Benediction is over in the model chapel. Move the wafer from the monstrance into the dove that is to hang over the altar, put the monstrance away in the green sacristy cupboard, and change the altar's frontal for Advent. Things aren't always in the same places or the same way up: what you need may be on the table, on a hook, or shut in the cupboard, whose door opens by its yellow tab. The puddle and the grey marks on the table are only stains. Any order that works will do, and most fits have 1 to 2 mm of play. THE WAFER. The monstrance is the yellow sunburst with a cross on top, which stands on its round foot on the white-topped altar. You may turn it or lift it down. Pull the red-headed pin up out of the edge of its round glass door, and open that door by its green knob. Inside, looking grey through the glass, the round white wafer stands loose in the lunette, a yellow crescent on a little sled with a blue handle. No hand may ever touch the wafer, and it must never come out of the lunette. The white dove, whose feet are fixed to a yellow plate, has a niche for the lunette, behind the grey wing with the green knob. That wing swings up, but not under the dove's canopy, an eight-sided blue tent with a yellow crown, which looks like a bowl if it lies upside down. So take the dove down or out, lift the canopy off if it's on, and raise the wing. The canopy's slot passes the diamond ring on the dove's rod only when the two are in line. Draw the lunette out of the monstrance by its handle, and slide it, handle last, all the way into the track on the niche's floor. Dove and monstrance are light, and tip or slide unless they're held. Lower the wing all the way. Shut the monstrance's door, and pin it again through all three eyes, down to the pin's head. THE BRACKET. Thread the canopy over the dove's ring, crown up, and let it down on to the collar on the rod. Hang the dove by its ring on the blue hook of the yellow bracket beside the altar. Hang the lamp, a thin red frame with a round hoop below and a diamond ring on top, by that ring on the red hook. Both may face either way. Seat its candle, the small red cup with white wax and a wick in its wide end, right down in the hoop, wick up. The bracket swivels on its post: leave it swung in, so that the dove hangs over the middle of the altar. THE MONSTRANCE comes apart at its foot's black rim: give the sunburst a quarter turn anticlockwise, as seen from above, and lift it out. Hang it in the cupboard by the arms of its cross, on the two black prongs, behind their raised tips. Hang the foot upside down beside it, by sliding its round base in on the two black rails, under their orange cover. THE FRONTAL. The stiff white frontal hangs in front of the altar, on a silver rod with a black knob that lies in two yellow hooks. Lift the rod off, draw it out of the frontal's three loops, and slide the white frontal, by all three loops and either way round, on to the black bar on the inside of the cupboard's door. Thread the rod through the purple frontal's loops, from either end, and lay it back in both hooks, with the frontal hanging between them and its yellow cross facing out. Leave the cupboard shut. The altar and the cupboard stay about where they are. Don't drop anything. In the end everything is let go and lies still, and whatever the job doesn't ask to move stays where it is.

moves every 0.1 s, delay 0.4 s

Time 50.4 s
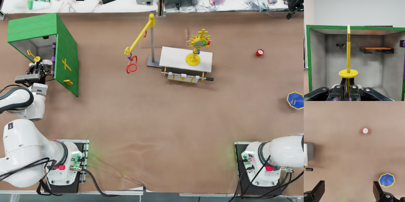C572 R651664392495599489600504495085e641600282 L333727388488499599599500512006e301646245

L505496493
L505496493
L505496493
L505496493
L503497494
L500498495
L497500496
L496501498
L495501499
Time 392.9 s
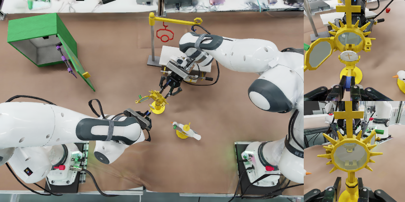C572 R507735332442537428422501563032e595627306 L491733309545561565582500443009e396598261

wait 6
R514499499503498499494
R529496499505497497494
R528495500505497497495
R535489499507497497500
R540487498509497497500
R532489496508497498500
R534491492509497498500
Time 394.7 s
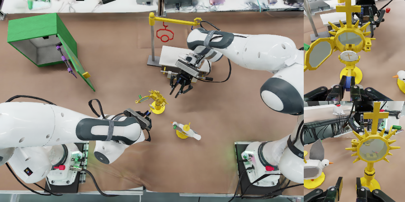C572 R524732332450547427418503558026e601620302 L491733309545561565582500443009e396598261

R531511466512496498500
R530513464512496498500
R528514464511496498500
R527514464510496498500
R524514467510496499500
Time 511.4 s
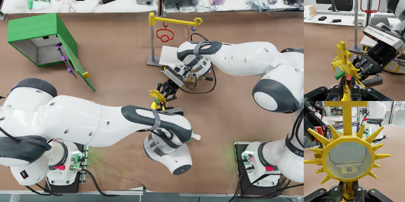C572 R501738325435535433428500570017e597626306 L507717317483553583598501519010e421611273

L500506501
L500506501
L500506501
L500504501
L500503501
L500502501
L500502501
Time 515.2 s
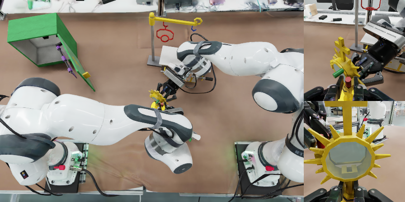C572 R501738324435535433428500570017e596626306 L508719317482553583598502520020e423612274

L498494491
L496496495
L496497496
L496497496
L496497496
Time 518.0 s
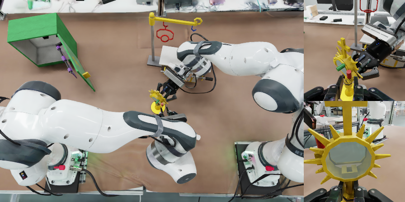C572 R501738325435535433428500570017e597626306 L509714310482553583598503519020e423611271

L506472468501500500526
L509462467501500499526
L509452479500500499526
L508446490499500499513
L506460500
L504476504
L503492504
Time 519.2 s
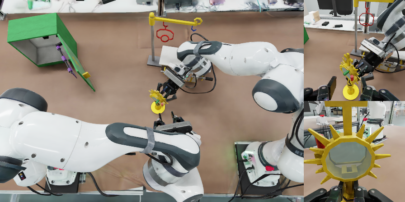C572 R501738325435535433428500570017e597626306 L511694298483552583598502519046e416606264

L504506503
L504506503
L504506502
L504506501
L504505501
L503507501e506504504
L499510500497500503500e504503504
L493516499494500506500e502502504
L485522498490500509500e500500503
L477528497487500512500e496498503
L471532496483500513500e492496502
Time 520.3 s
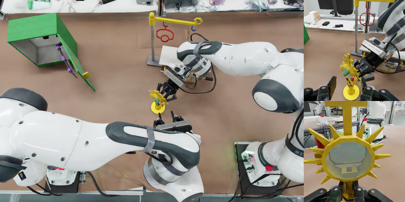C572 R501738325435535433428500570017e597626306 L510694299483553583598502519046e416606264

L466535494480501514500e488494500
L461536491477501514500e483491498
L456535488474502514500e479489495
L454534484472502513500e475487494
L453533480470502510500e473487492
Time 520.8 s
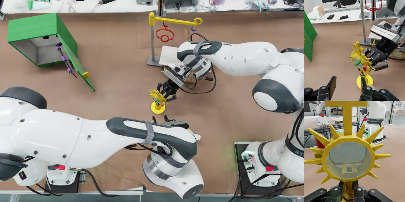C572 R501738325435535433428500570017e597626306 L502702296473561574596520519046e416606265

L454531477468502508500e471486491
L456529475466501504500e470486490
L460526474466500501500e469487489
L466523474466499496500e468487488
L473520475467499492500e468488487
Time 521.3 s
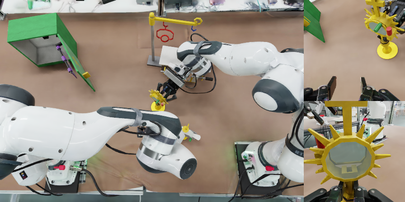C572 R501738325435535433428500570017e597626306 L486716287458577547589544507046e411603264

L479517477469498488500e468489487
L485513481471496484500e468490486
L491509485474495481500e468491485
L496506492477494478500e468492484
L500504499481493476500e468493483
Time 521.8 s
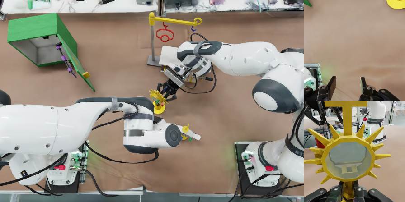C572 R501738325435535433428500570017e597626306 L472726274456590505588544485046e402599262

L503502507486491475500e469494482
L503500514490490474500e470495482
L503498520493489475500e471496482
L501497524496489476500e472497482
L499497528499489478500e474498482
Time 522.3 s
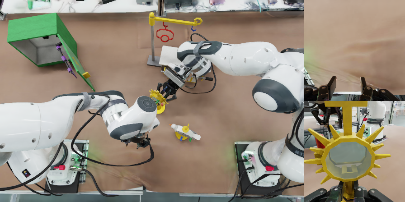C572 R501738325435535433428500570017e597626306 L472729266479592468597515480046e393597258

L497497530502489480500e475498482
L495497530503489482500e477499483
L493497529504489484500e479500484
L491497527505490487500e481500486
L490498525505492490500e483500487
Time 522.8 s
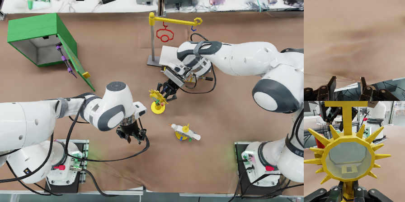C572 R501738325435535433428500570017e597626306 L475729271513589456598482493046e385596254

L491498520505493492500e486500489
L493498516504495495500e489500491
L494499511503496497500e492500493
L495499509502497499500
L496500508502498499500
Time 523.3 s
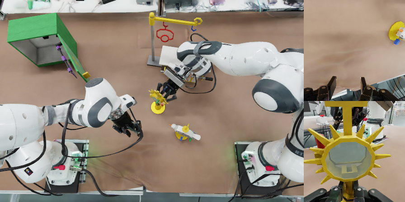C572 R501738325435535433428500570017e597626306 L474728279534585460593464503046e380595251

L496500507502498499500
L496500507502498499500
L496500507502498500500
L495500507502498500500
L495500507502498500500
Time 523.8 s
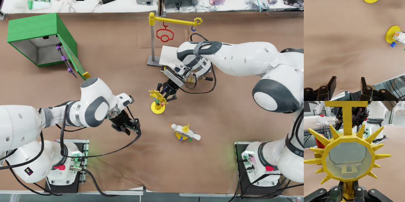C572 R501738325435535433428500570017e597626306 L473728281537585462592461504046e379595249

L495500507502498500500
L495500507502498500500
L495500507502498500500
L496500506
L497500504
L498500502
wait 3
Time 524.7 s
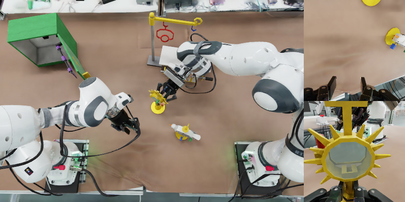C572 R501738325435535433428500570017e597626306 L473728282538585463592461505046e378595249

hold
L500501500499499500500e501500500
L498503498495496500500e504500502
L497507497489490500500e509500506
L497511494482484500500e516500511
L498514492476479499500e523500518
L503515493470475497500e529500526
L510513497466471494500e533501536
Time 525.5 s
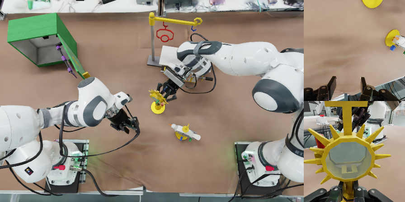C572 R501738325435535433428500570017e597626306 L472728283540584464592461508046e378595249

L517508505464467490500e533502544
L523502516463464487500e530504552
L527495528464462484500e525505556
L527489541466460481500e518507559
L525485553469459479500e512508559
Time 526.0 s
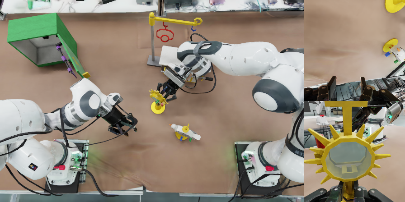C572 R501738325435535433428500570017e597626306 L471730282557569456580465548046e383595252

L519483562473460478500e506510557
L510484567477462479500e501510554
L502486568481465480500e497511551
L497487563485469482500e493510546
L496488552488474484500e491509540
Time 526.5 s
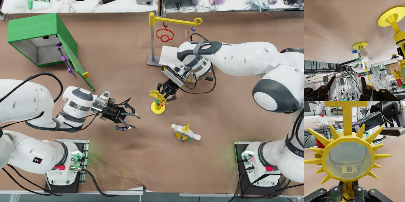C572 R501738325435535433428500570017e597626306 L479726297589537474535480591046e389597266

L498492534491483488500e492508531
L503495515494491492500e495506523
L506497504496497494500
L508497498497499495500
L508497497498500496500
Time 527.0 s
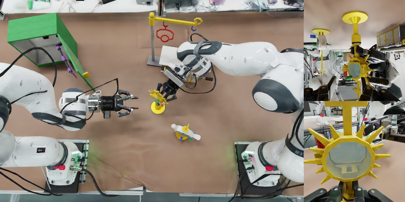C572 R501738325435535433428500570017e597626306 L478721321598516510491495599046e388599278

L508497497498500496500
L508497497498500496500
L507497497498500496500
L507497497498500496500
L507498497498500496500
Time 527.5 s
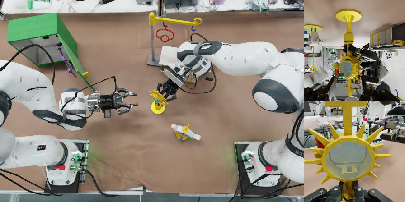C572 R501738325435535433428500570017e597626306 L477721324598514515486498599046e387599281

L507498497498500496500
L507497497498500496500
L507497497498500496500
L507497497498500496500
L507498497498500496500
R500500500500500500515 L507498497498500496500
R500500500500500500515 L507499498498500496500
R500500500500500500515 L506499499498500497500
R500501499500500500507 L506499499498500497500
R501503499 L506498499499500497500
R501505499 L506498499
R501506499 L506498499
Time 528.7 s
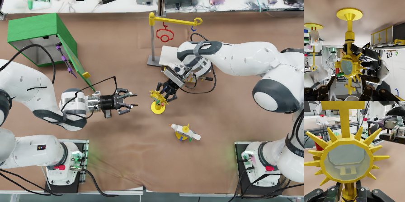C572 R501738325435535433428500570029e597626306 L477720324598513514486499599046e387599282

R501506499 L505499499
R501506499 L505499499
R501505500 L505500500
R501505500 L504500500
R502503503 L504499501
R504502506 L504499501
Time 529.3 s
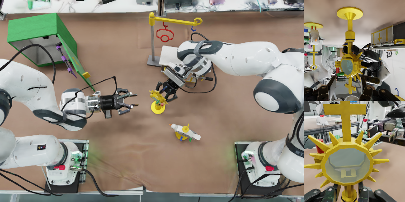C572 R500737325435535433428500570032e597625305 L478720324598512514486499599046e387600282

R507500509 L504499501
R510498512 L505499500
R512497513 L505499500
R512495512 L505499500
R512495510 L504499500
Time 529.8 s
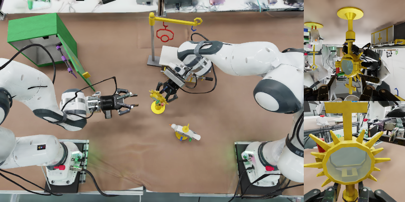C572 R501737325435535433428500570032e597625305 L477720323598512515485499599046e386600283

R511495509 L504499501
R511496508 L504499501
R510496508 L504499501
R510496507 L504499501
R508497505 L503499501
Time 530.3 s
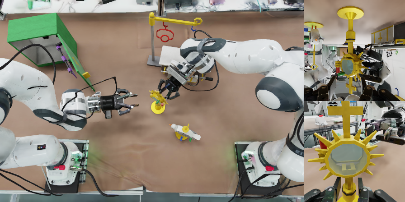C572 R504736328434535434429500571032e599625306 L478720323598511514486499599046e386600283

R506498504 L503499502
R505499503 L503499502
R504500502 L503499502
R504500502 L503499501
R504500502 L503499501
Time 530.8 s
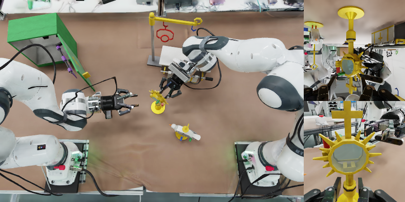C572 R506735330434535434429499571032e600624307 L478720323598511515485499599046e386600283

R503500502 L503500501
R501500503 L503500501
R499501502 L503500501
R498501501 L503500502
R497501501 L503499502
R497501501 L503499502
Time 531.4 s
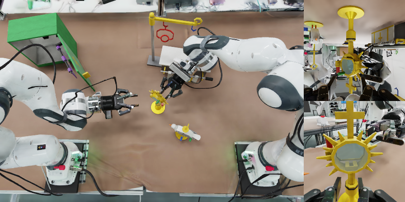C572 R507735330434535433429500570032e600624307 L478720323598511515485500599046e386600283

R497501501 L503499502
R498502500 L503500501
R498502500 L502500501
R498502500 L502500501
R498502500
R498502500
R498502500
R498502501
R498502501
R499502501
R499503501
R500503501
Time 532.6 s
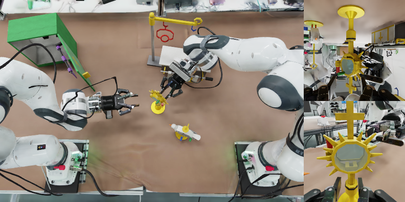C572 R507734331435535433428499570032e600624307 L478720323598510514485500599046e386600284

R500503501
R500503501
R500503501
R515493501500505494494
R531484500501510489494
R544472499502515484494
R552462495504519481500
R546459490504518483500
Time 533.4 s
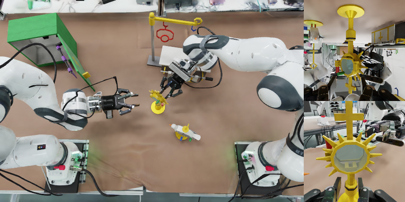C572 R507734331435535433428500570032e601623306 L479720324598510515485500599046e386600285

R537462486504516485500
R529470485504514487500
R524478487503513488500
R522480489503514487500
R522479490503515485500
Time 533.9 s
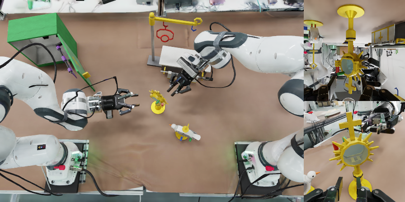C572 R519726334433548444442513580026e609612296 L479720324598510515485500599046e386600285

R520475491503516484500
R517470490503517484500
R515467490504517484500
R513467490504518484500
R511468490505518484500
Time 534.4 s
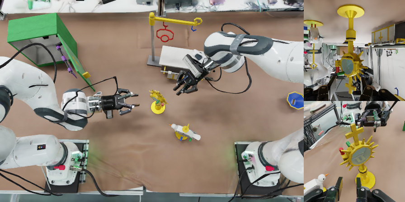C572 R525718332434561455458520589026e620602282 L479720324598510515485500599046e386600285

R510468490505518483500
R508470490505518483500
R505471491504518484500
R502474493504518485500
R501477496505518485500
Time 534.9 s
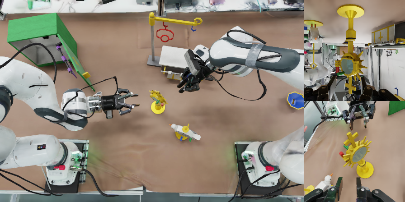C572 R528706331442576469482525595026e631597269 L479720324598510515485500599046e386600285

R496479499505517485500
R491479501505517486500
R486481501504516486500
R483482499503516486500
R479486499502515485500
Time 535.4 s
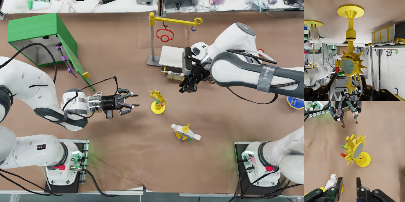C572 R529696328456588482509524597026e637596261 L479720324598510515485500599046e386600285

R473490501501514486500
R468496503500513486500
R464500504500512487500
R462503505500511488500
R461504504499510488500
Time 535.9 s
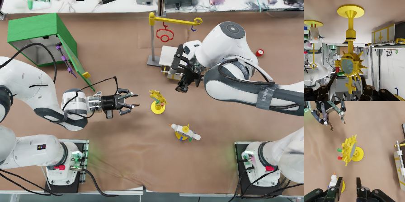C572 R525688326472596495533515593026e635596259 L479720324598510515485500599046e386600285

R463503503499509489500
R464503502499508490500
R465503500499508492500
R466504498499507492500
R472510498499505494500
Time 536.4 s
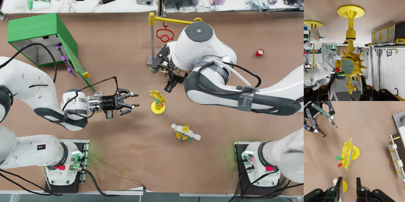C572 R515687326488599500550506586026e625598266 L479720324598510515485500599046e386600285

R477515498499503496500
R482516498499502497500
R488516498
R491513497
R492511496
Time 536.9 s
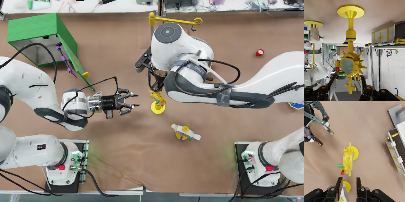C572 R507689327499600501560500580026e614602274 L479720324598510514485500599046e386600285

R492509496
R492510496
R492511496
R492511496
R492509497
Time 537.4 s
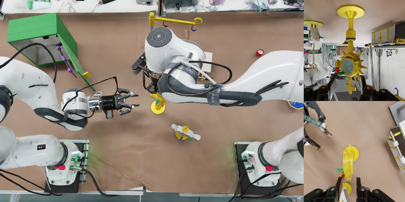C572 R505694327502600500562499579026e610604277 L479720324598510514485500599046e386600285

R492507497501498502500
R492505497501498503500
R492504496501498503500
R493504496501498502500
R493505496
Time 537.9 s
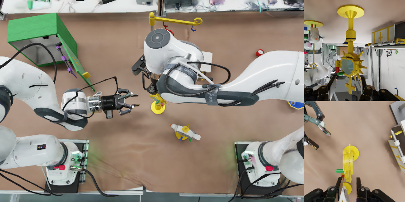C572 R505696327503600499561499579026e609604278 L479720324598510514485500599046e386600285

R494505496
R494505496
R494505496
R494505496
R494505496
R494504496
R496503497
R498502498
R499500500
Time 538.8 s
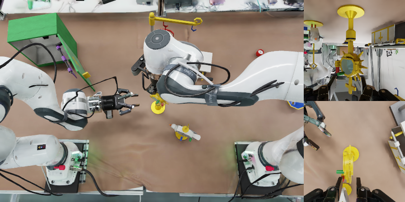C572 R504696327502600500561499579026e609604278 L479720324598510514485500599046e386600285

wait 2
R499506500
R499513500
R500518500
R500519500
R500516500
R500510501
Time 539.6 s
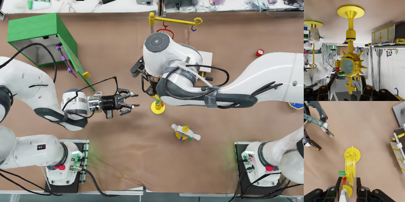C572 R503697326501600500560499580026e609604278 L479720324598510514485500599046e386600285

R500508501
R501507501
R501508501500500501500
R501509501
R501508501
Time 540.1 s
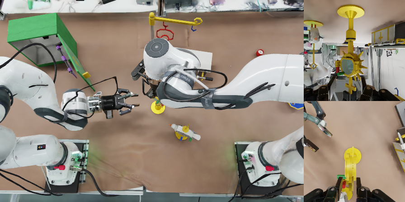C572 R503703326501600500560499580026e608605279 L479720324598510514485500599046e386600285

R501506502
R501503502
R501501503
R501500503
R501500503
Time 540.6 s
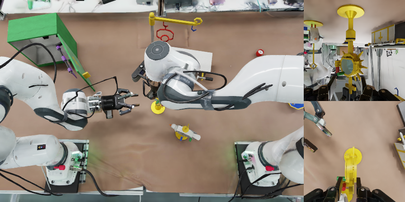C572 R503706326501600500559500580026e608605279 L479720324598510515485500599046e386600284

R501500503
R501500503
R501500502
R501500502
hold
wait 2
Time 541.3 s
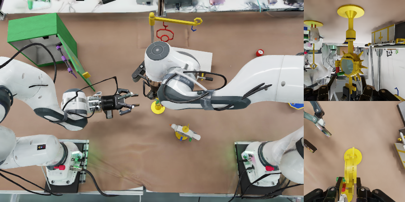C572 R503707326500600500560500580026e608605279 L479720324598510514486500599046e386600284

hold
R500500499500500500474
R500500499500500500474
R500500499500500500477
R500500499500500500492
R500500499500500500494
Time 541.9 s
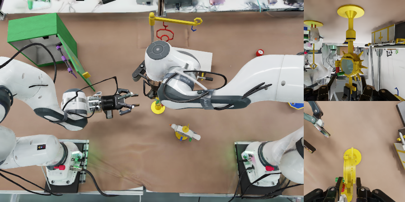C572 R503707326500600500560500580025e608605279 L479720324598510514486500599046e386600284

R500500499500500500494
R500500499500500500494
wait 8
R501496500
R501491500
R501485500
R501479500
R501469500
R501460501
R502453500
R502449500
